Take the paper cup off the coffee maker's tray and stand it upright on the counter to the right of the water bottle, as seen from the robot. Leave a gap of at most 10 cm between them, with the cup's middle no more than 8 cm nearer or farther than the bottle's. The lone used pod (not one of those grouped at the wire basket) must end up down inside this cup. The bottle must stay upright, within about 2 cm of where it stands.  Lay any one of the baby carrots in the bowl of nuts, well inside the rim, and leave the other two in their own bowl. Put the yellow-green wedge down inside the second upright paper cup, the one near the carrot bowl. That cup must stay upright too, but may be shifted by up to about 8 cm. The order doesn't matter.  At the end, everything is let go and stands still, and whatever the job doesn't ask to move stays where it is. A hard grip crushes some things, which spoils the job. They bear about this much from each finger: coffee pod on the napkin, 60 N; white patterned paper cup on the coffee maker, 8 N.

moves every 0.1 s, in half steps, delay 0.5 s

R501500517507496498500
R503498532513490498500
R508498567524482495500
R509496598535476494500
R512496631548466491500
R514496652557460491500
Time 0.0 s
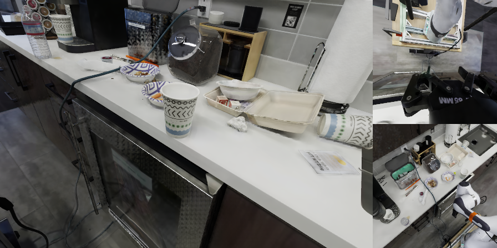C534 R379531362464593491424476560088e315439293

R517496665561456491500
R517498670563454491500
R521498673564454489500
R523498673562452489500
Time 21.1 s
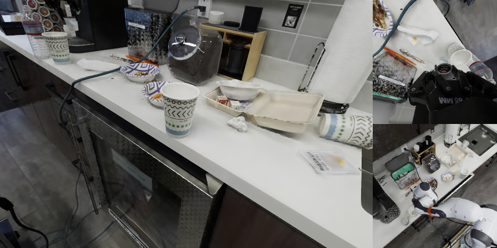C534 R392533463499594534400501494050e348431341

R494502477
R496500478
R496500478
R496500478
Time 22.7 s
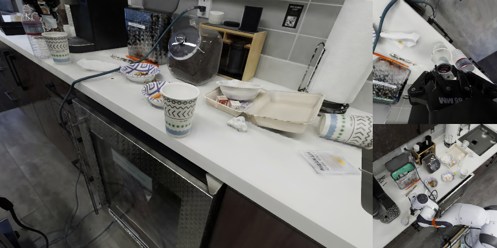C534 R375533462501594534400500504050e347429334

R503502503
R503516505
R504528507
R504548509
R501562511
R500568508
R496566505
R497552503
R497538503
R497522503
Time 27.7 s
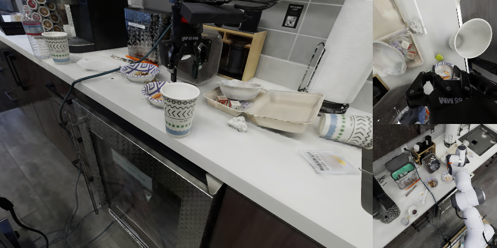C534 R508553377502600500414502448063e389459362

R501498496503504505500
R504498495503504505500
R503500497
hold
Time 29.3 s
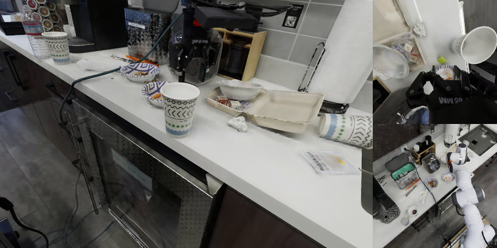C534 R511554376499600500415499448062e395464360

R515572490494516507500
R509566496497508503500
R506552500
R506542502
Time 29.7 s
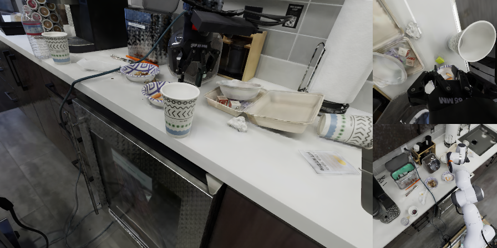C534 R510557375493600498409493459052e398468361

R509534505
R508532507
R508526507
R506522508
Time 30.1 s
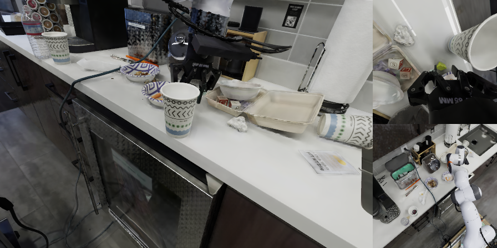C534 R510568373487599495407486467052e403476361

R507514504
R506510502
R506506500
R506506500
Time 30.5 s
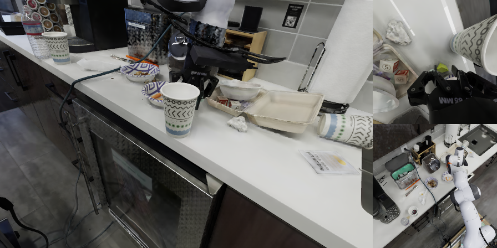C534 R510573374486599495407485467052e403478362

R506506500501500496460
R506506500501500496460
R504506499503500497460
R502504499502500499460
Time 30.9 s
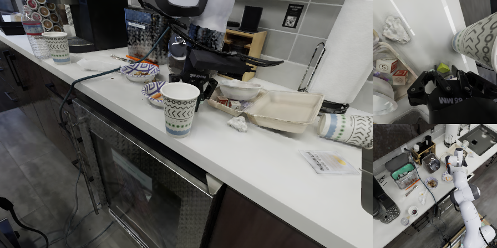C534 R510575375486599495407486467052e404479362

R499504498502500499468
R496504499502500501471
R503492497500500500471
R510480495500500500471
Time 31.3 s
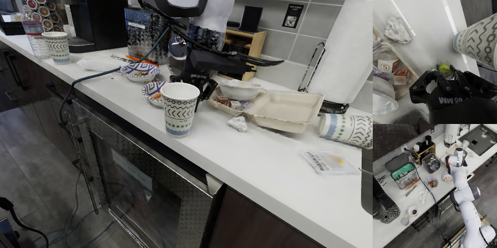C534 R511575375488599495406487467036e404479362

R517458492
R523438492
R523400500499502502490
R517368507499504504490
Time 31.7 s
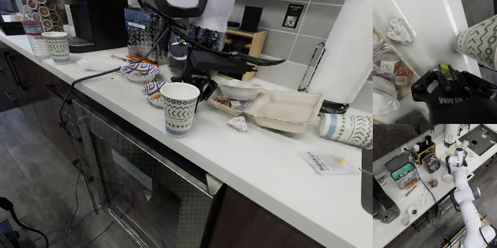C534 R511575375489599496406488468029e404478362

R503346511498526501490
R491334508495548496490
R478342491493566496490
R465352471491576495490
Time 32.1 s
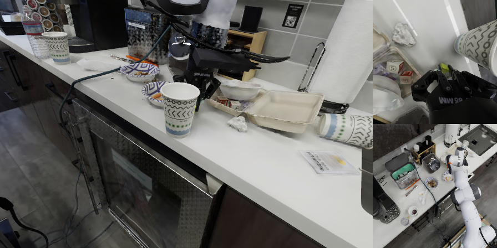C534 R513572374490599497406489468029e404478361

R453388440488582497490
R442420419490586497490
R437462401490584497490
R438490392493582496490
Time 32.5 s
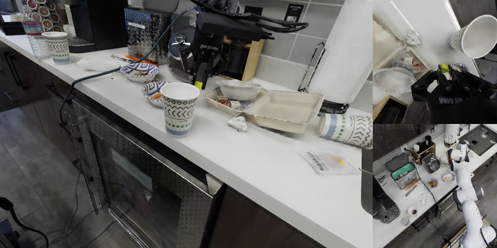C534 R516554377491600501402492482029e403474358

R440506399493572496490
R442510412493562496490
R450502435495546496490
R459494455494532498490
